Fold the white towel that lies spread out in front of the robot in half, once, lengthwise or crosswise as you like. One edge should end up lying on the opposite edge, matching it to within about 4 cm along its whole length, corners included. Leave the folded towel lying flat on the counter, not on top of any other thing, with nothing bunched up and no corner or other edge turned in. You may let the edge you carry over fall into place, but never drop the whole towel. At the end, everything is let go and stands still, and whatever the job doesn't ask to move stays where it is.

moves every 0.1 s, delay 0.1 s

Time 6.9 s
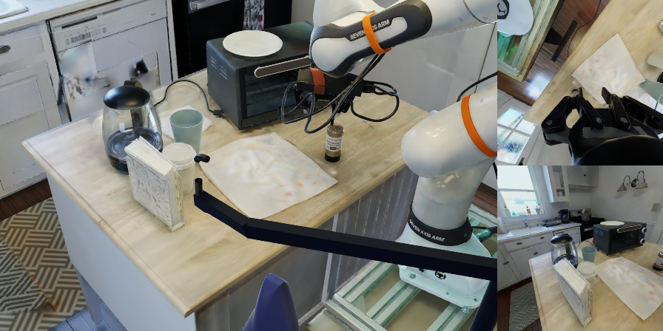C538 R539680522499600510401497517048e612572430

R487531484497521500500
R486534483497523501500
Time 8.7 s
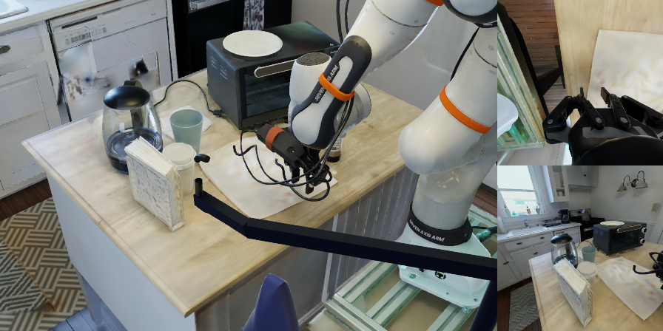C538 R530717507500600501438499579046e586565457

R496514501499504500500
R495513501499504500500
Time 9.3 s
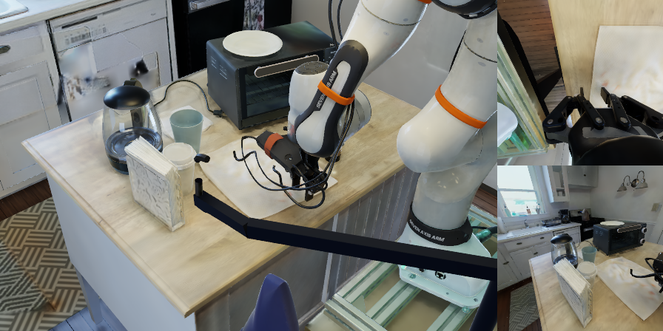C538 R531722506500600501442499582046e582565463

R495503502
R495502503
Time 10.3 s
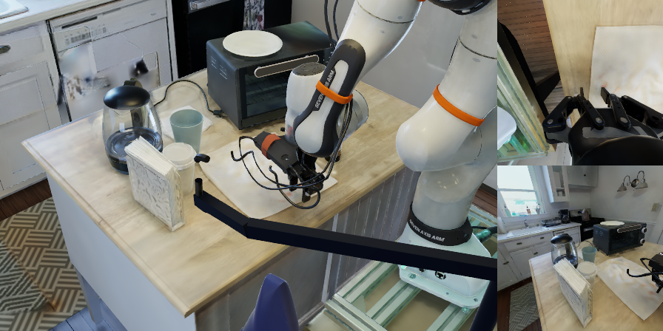C538 R529724507500600500444500583046e581566467

hold
R502502499
R503505499
R504507498
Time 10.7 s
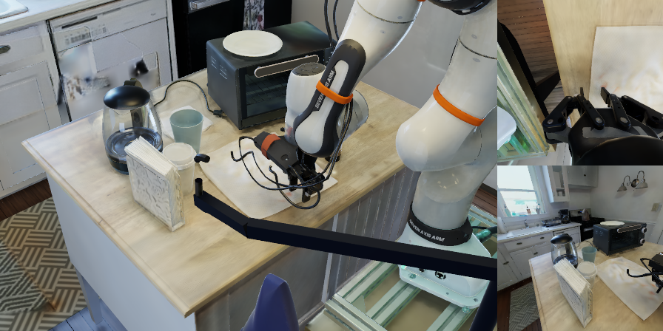C538 R529724507500600500444500583046e581566467

R505509498
R505510497
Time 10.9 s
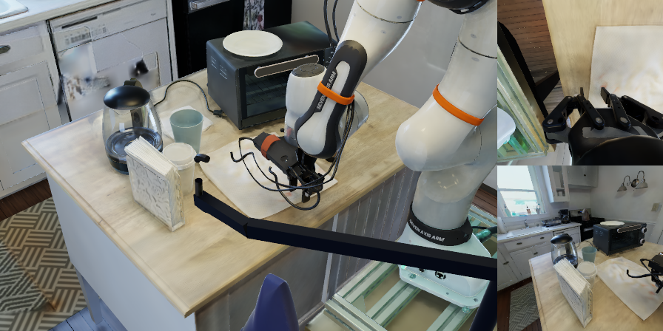C538 R529724507500600501443500582046e581566468

R504511497
R504511497
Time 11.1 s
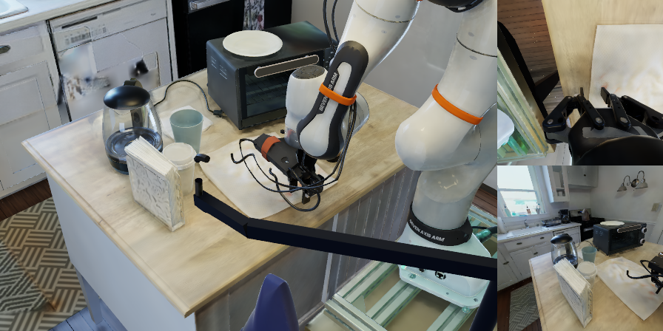C538 R529725507500600501443500582046e580566470

R504511497
R503511497
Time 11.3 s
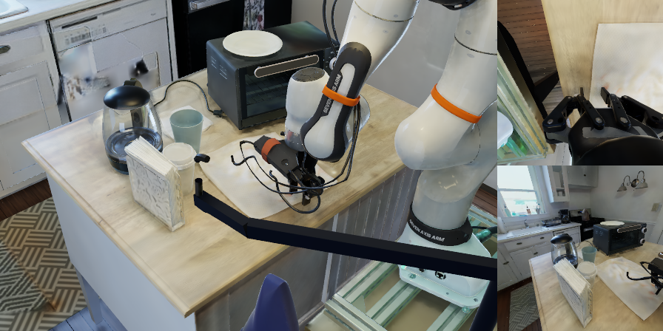C538 R529727507500600501443500582046e580567473

R503511498
R503511499
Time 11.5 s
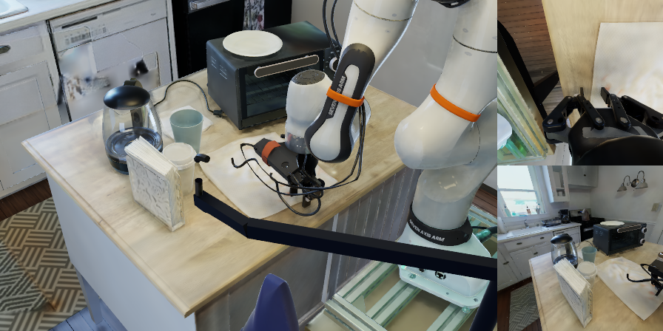C538 R529728507500600501443499582046e579567475

R502511500
R501511500
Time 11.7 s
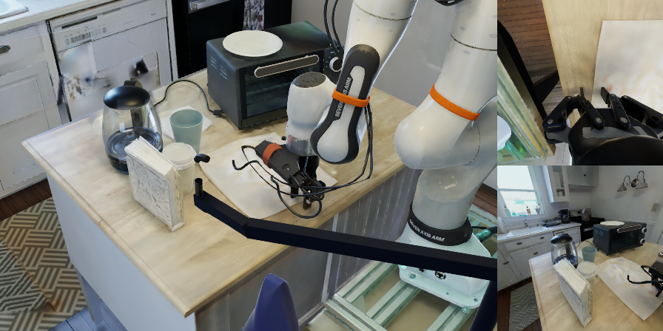C538 R530729506500600501443499582046e579568478

R499511500
R500500500500500500500
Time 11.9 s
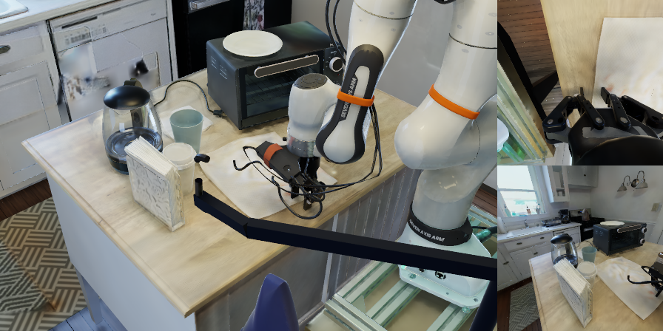C538 R530730507500600502443498582046e579568480

R500500500
hold
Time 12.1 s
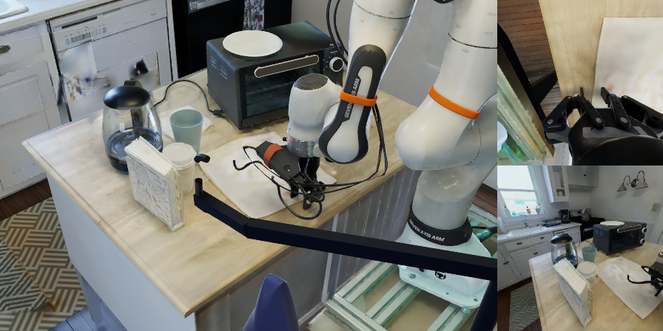C538 R530730507499600502444498583046e579568480

hold
R502500500500499500460
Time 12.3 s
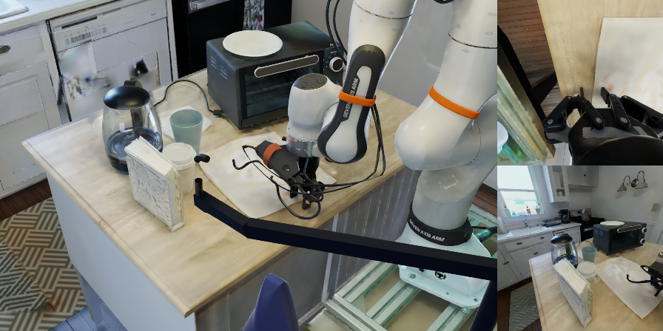C538 R530730507499600502444498583046e579568480

R502500500500499500460
R503501500500499499460
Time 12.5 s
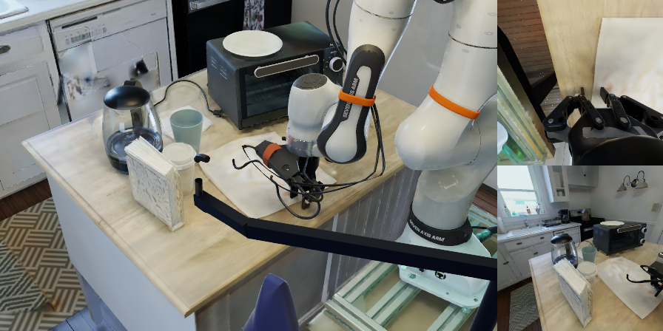C538 R529730508499600502444497583038e579568480

R505502498500499499467
R506502496499499499476
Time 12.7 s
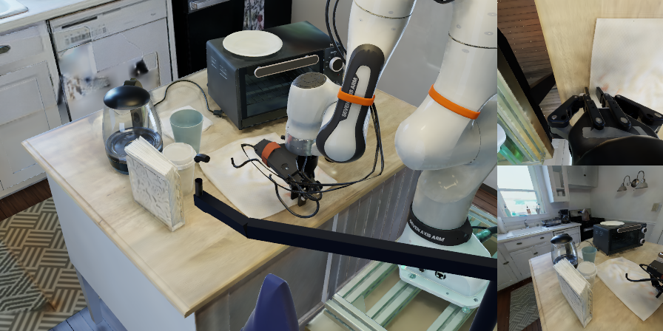C538 R529729508498600503444497583020e579568480

R507503496499499499485
R507503496499499499492
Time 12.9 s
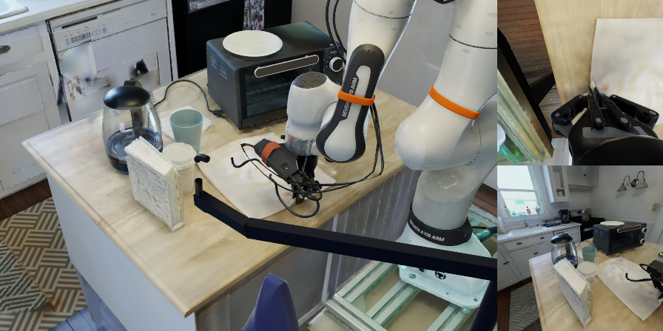C538 R529729508498600503444497582008e579568480

R506503496499500499492
R506503496499500499492
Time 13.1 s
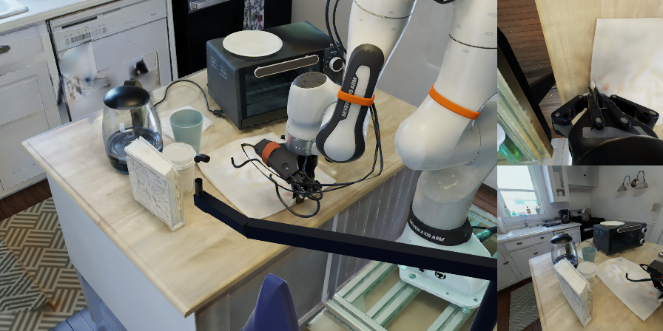C538 R529729508498600503443497582008e579568480

R506503496
R506503496
R506503496
R506503496
R509493491
R512484486
R518468478e523488411
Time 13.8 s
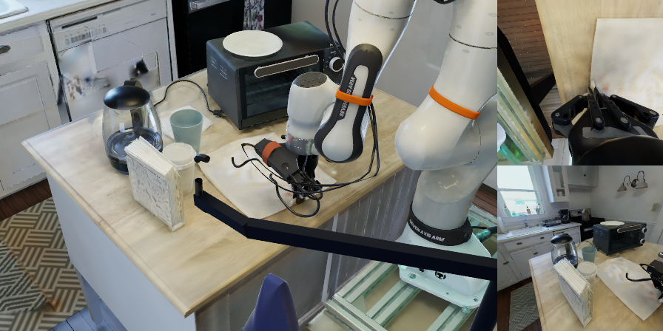C538 R529729508498600501444498583008e579568479

R523453474502498498492e545489384
R519454480504498499492e546491393
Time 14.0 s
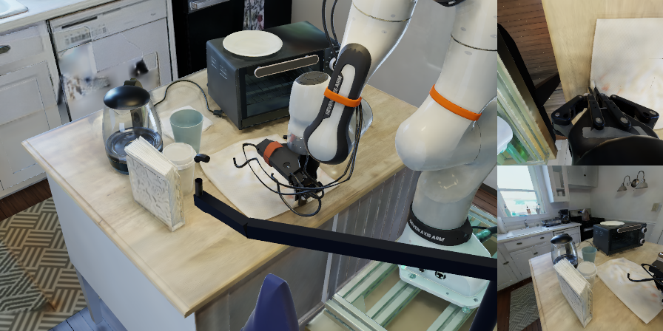C538 R531728505499600498445502583008e580567474

R511458488506497501492e544494411
R507468498507498502492
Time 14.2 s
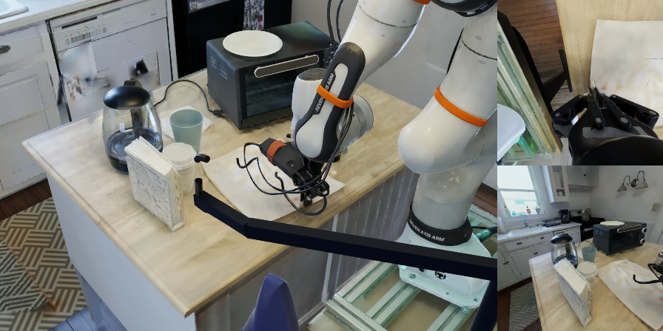C538 R533724501501600497444503583008e583565463

R507480505505499501492
R505489506503500501492
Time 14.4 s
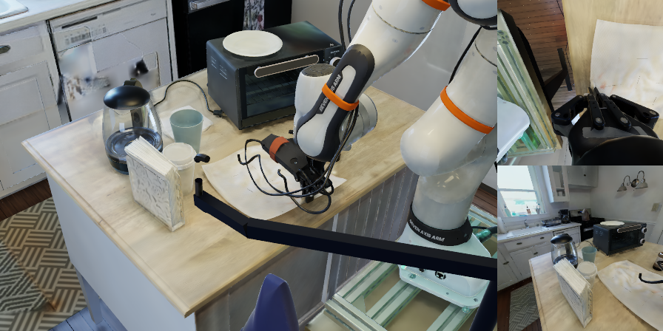C538 R534720500500600500443500582008e587565454

R503493505
R501494504
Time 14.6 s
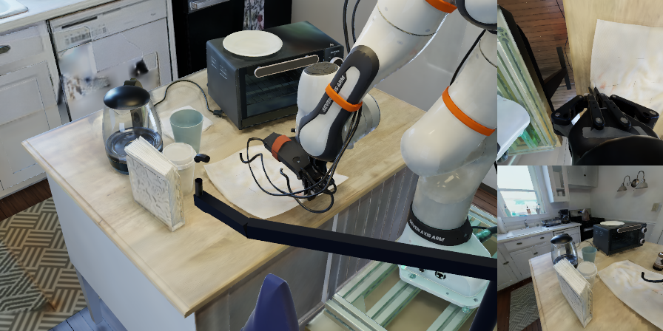C538 R534719500500600501443499582008e589565452

R500494503
R499495501
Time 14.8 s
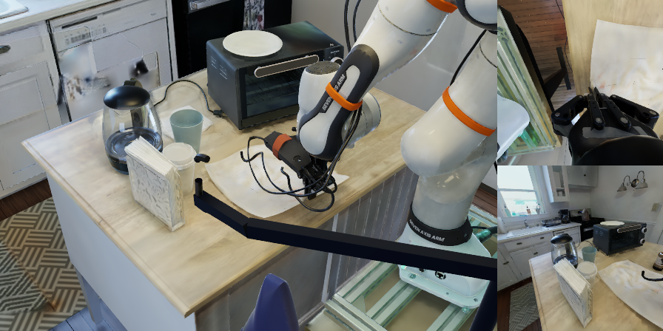C538 R535718501500600501443499582008e589565451

R500496500
hold
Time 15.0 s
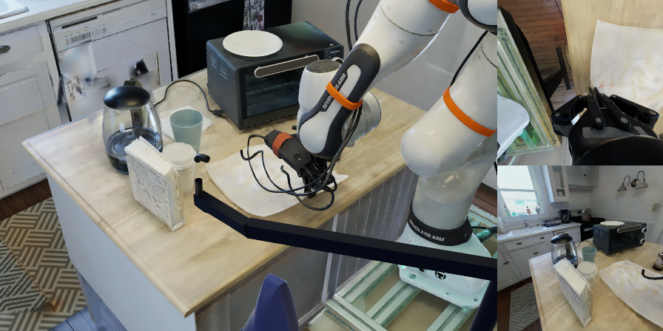C538 R534718501499600502443498582008e590565450

hold
hold
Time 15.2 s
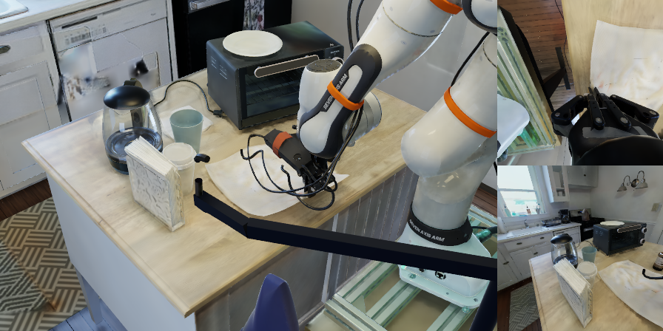C538 R535717501499600502443498582008e591565449

hold
hold
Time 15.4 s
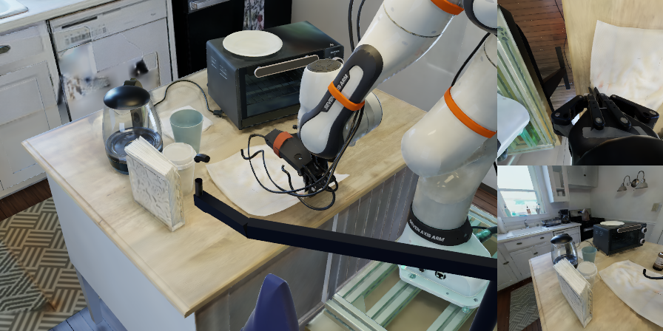C538 R535717501499600503443497582008e591565449

hold
hold
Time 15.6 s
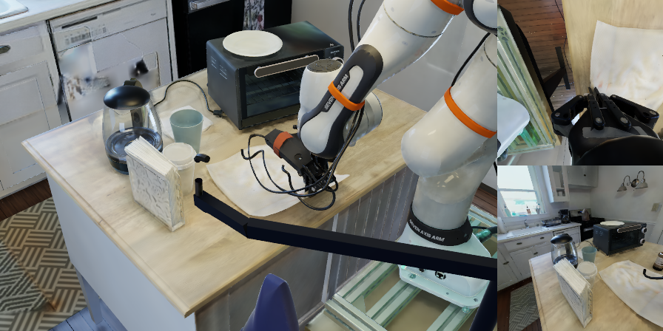C538 R535717501499600503443497582008e591565449

hold
hold
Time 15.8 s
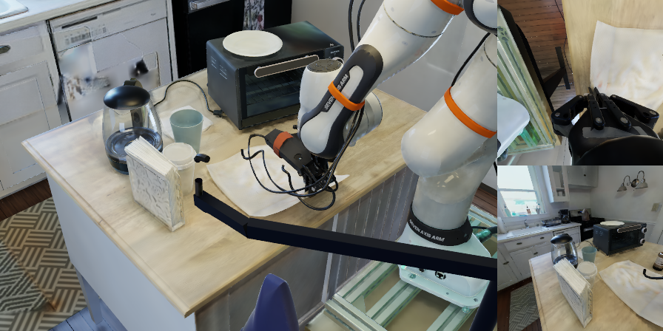C538 R535717501499600503443497582008e591565449

hold
hold
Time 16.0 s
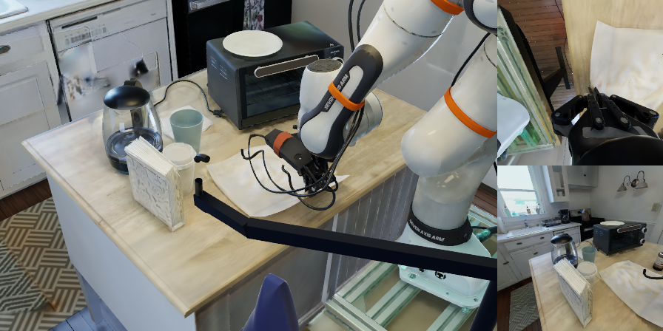C538 R535717501499600503443497582008e591565449

hold
hold
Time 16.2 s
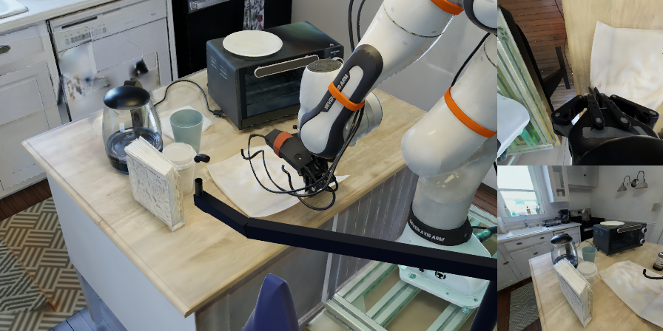C538 R535717501499600503443497582008e591565449

hold
hold
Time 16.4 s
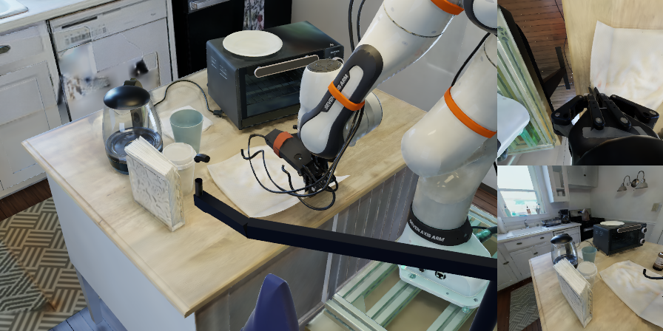C538 R535717501499600502443498582008e591565449

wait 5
R498500501
R498500501
R498500501
R495488506499501500492
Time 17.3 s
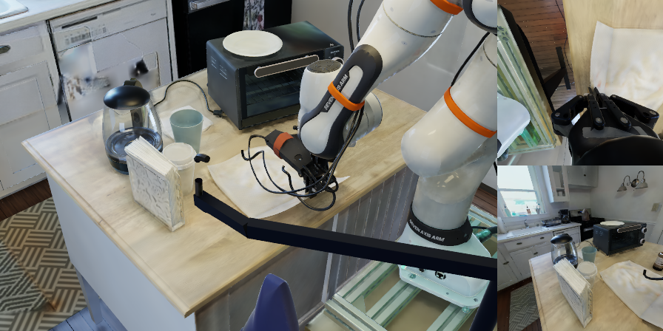C538 R535717501500600502443498582008e591565449

R491476511497501499492
R484460523
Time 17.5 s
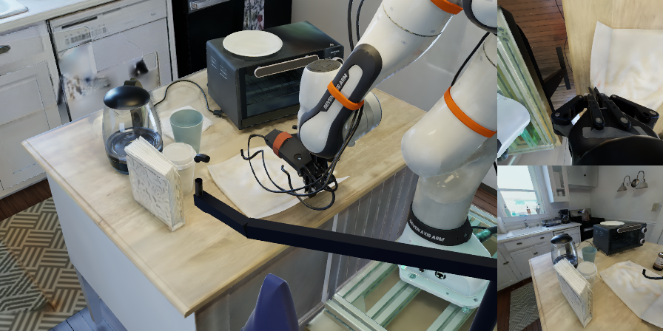C538 R534717501499600501443499582008e591565449

R479447534
R475444546502498500492
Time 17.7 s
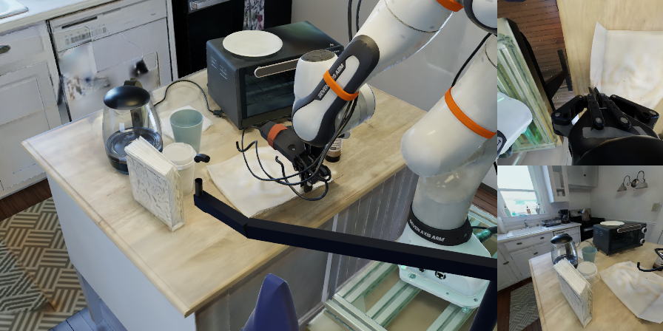C538 R531712503499600498445501584008e592565448

R474446552504498500492
R476460550505497500492
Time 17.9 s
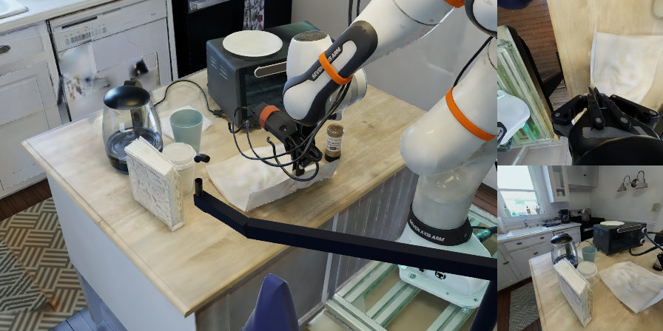C538 R526704510498600499446500584008e593565446

R477472547504497499492
R478482543503497499492
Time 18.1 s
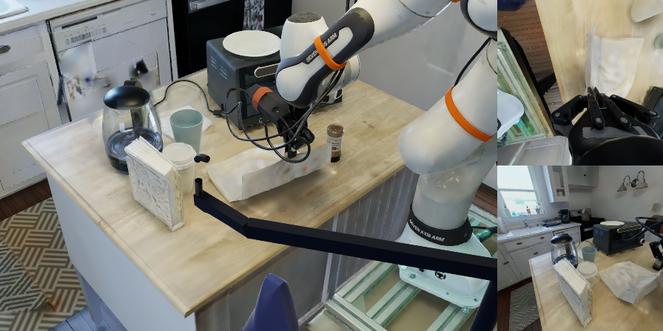C538 R522697517496600502446497584008e592565447

R484492529502498498492
R482498529501498498492
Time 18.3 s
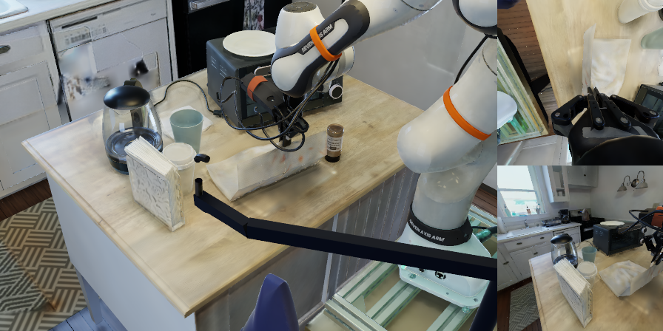C538 R519694523495600504445494583008e591565449

R479502531502498499492
R473502537504499500492
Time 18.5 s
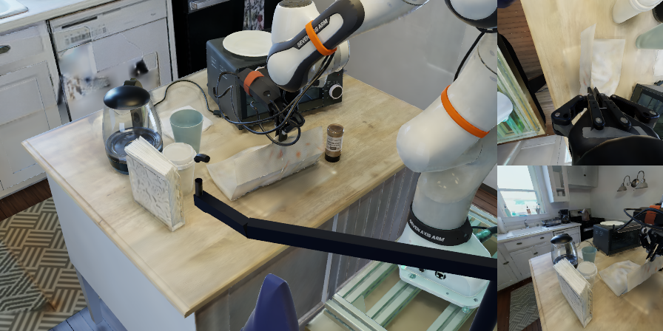C538 R517694527495600504445494583008e589565453

R477503530503499500492
R475508530503499500492
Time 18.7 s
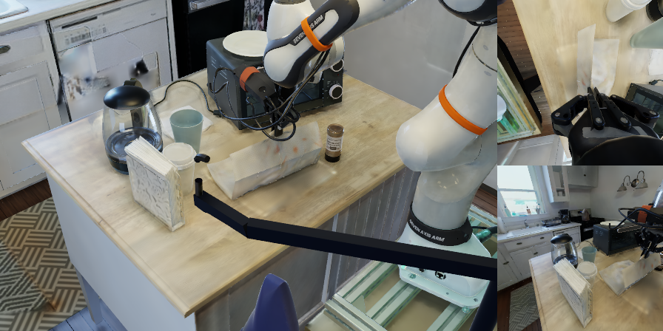C538 R514694532495600505445493583008e587565458

R473512532504499501492
R469515536505499501492
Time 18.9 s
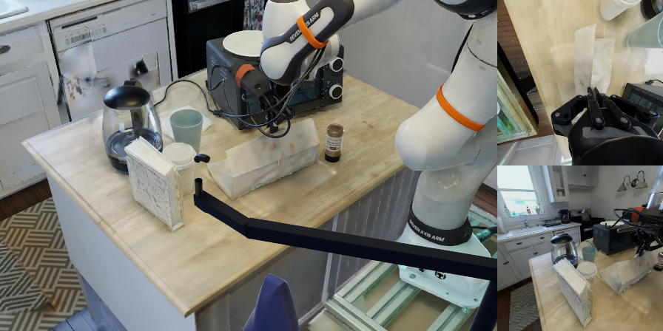C538 R512694537494600506445492583008e585565463

R473513528504499501492
R473520527503499502492
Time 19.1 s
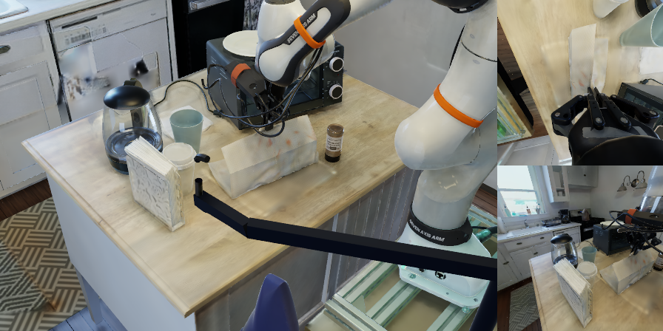C538 R509696542494599509445489583008e583566469

R472524527503499502492
R471529529504499502492
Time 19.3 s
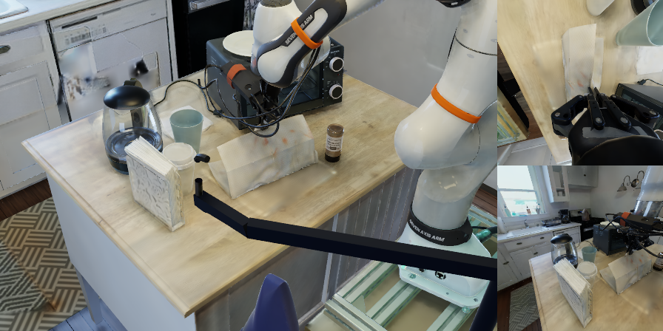C538 R506699546493599510445488583008e581567476

R474525523503499502492
R476530521502499502492
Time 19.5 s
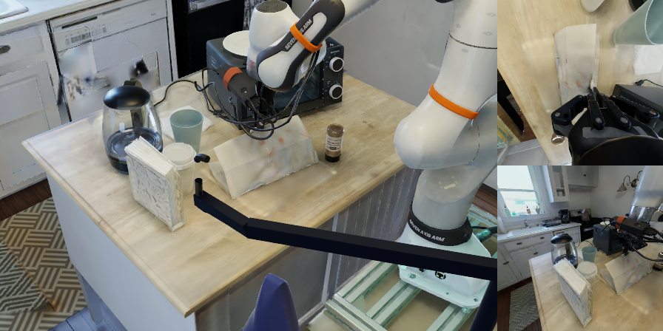C538 R503703550493599511445487582008e580569482

R476534520502499502492
R477534518503499502492
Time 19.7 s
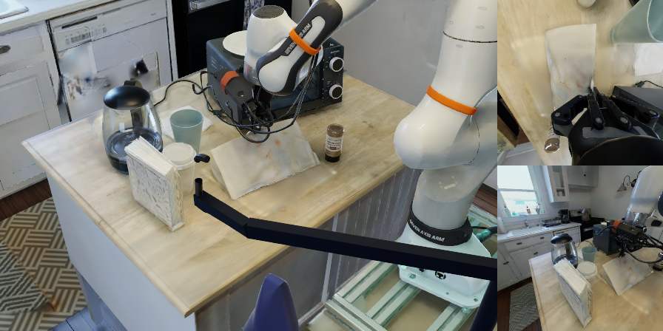C538 R502707553492599512445486583008e578571489

R478538514502498502492
R479540510502498501492
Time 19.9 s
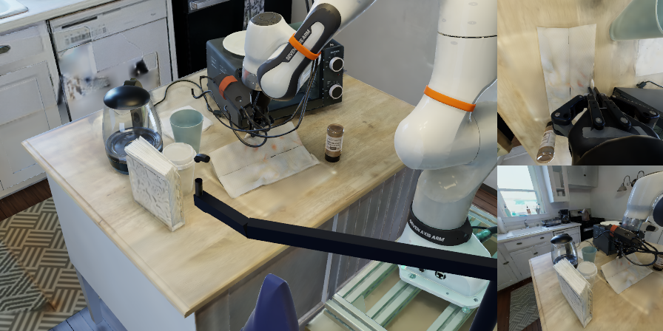C538 R500712556492599512446485583008e576574495

R481535506
R483530503
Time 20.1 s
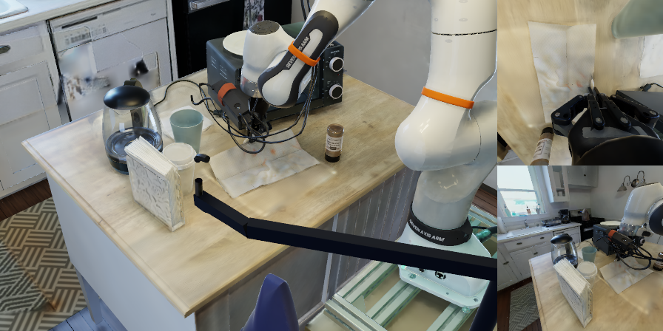C538 R499719558492599512446485583008e574577500

R484519501502498502519
R486509500502498502519
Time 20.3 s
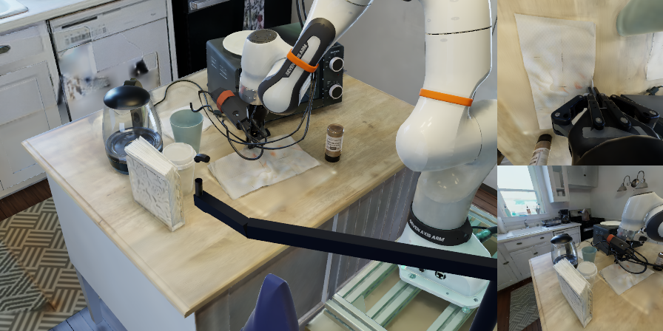C538 R499724559492599512446486583009e572580504

R490493496503498501527
R493480492503498501517
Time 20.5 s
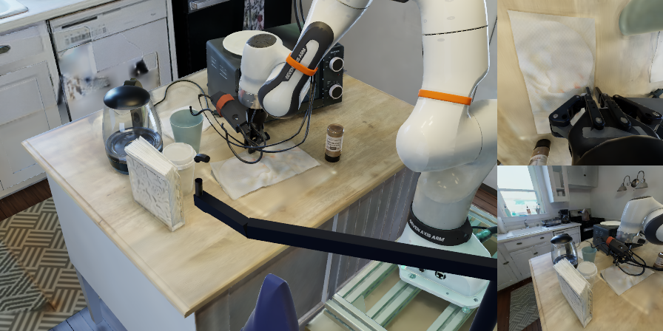C538 R498726559492599511446486583022e571582505

R499458484503498501518
R505439475503498501509
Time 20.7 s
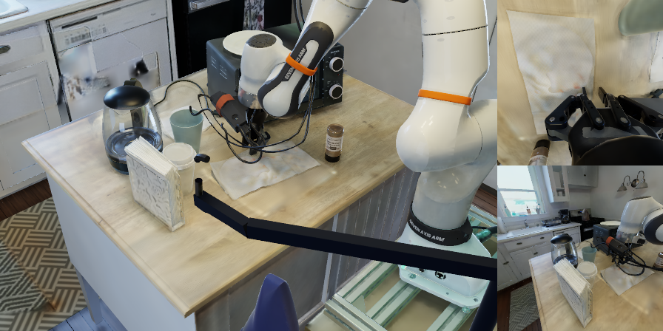C538 R497725559491599512446485583036e571581505

R514425467503498500508
R519438470503497498500
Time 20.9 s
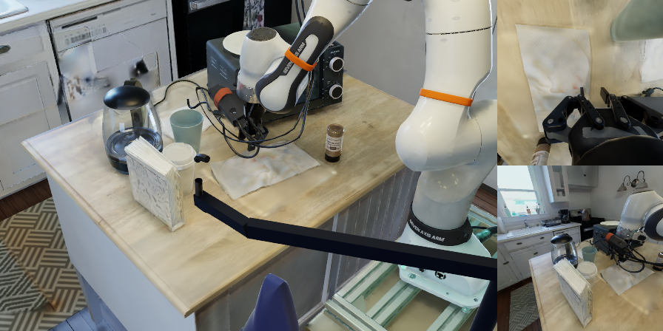C538 R496719557489599511447485584044e573578501

R526438468504496497500
R523458473503496497500
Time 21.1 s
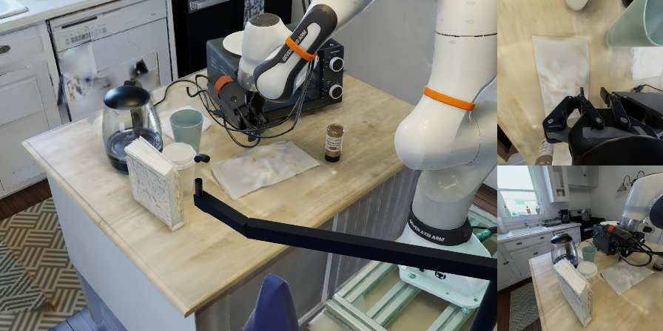C538 R497710554488599512448484584044e577573493

R518473479503497497500
R514485485502497497500
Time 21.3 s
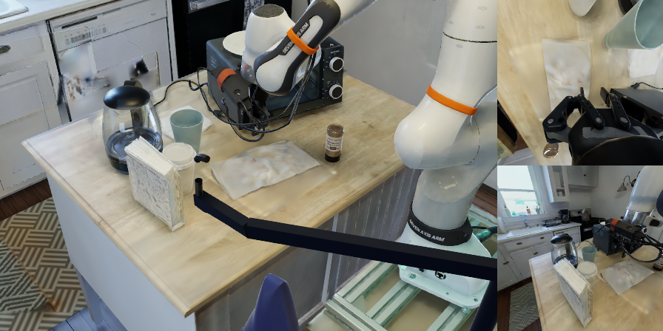C538 R499704552489599512447483583044e579570486

R510493488502497498500
R507495490501497498500
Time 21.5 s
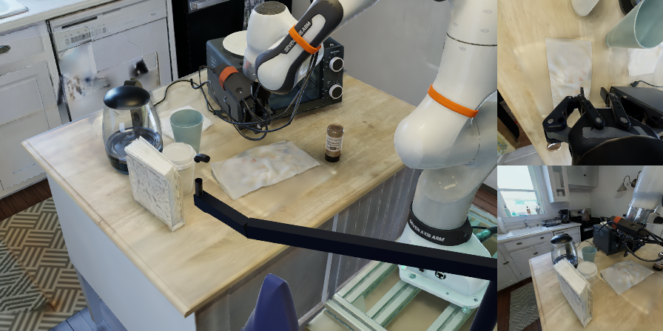C538 R500702551490599513447483583044e579569483

R506495491501497499500
R504494493
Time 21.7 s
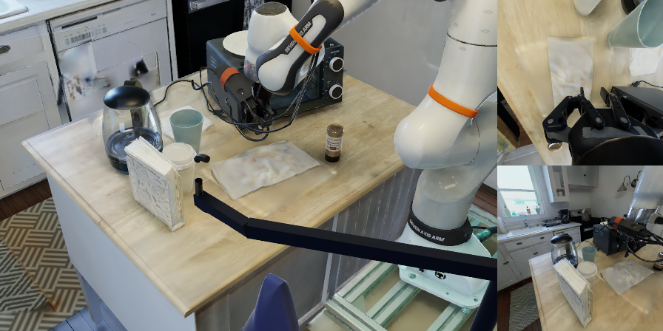C538 R501702550490599513446484583044e580569483

R504494495
R503496498
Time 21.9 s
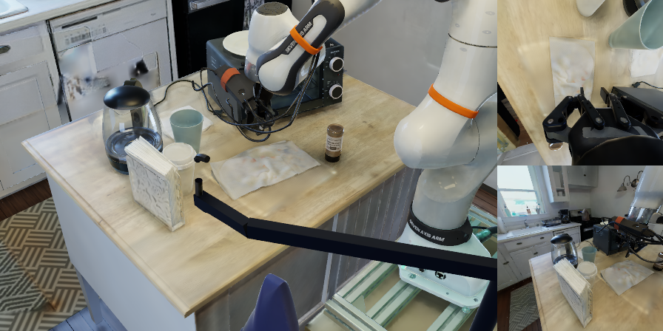C538 R501702549490599513445483582044e580568481

R501498499
hold
